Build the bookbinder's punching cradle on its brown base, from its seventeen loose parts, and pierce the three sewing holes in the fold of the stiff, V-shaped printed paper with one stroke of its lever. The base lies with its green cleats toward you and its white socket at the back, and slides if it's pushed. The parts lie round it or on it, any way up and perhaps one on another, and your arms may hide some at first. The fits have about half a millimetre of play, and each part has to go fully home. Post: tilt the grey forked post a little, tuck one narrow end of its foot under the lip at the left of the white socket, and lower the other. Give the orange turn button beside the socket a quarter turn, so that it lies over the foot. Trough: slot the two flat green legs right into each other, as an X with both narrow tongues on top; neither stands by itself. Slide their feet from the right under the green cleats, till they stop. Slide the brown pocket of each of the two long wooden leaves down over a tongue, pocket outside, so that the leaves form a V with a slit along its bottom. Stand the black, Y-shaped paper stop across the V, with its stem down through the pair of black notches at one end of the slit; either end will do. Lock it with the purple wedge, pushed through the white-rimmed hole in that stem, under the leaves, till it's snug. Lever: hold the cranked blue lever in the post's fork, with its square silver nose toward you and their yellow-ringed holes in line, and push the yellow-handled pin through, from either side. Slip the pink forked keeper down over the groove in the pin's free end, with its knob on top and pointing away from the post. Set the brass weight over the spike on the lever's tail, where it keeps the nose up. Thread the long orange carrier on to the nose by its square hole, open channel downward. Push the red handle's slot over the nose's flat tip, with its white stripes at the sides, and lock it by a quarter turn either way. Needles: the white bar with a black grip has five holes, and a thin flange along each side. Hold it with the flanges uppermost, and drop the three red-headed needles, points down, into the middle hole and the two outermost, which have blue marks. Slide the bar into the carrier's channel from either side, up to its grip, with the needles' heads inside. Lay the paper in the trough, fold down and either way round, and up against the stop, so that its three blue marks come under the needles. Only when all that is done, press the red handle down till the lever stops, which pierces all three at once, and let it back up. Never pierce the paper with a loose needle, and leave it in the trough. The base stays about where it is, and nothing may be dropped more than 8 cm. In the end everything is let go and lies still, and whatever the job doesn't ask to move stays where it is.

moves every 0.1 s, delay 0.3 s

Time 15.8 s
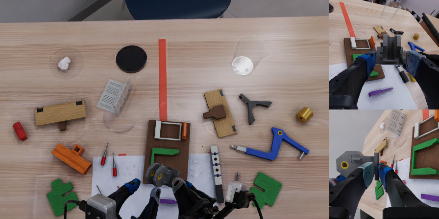C571 R503668274445522581549587510006e554630191 L493659272551522583582458461039e424625204

L506500507
L505500505
L503499502
L502499500
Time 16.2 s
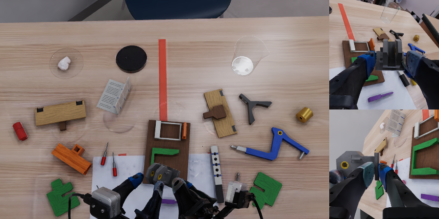C571 R503668274445522581549587510006e554630191 L495660274551521583582458461039e426627205

L502499499500501500474
L502499499500501500474
L501499499500501499486
L500500500500500500490
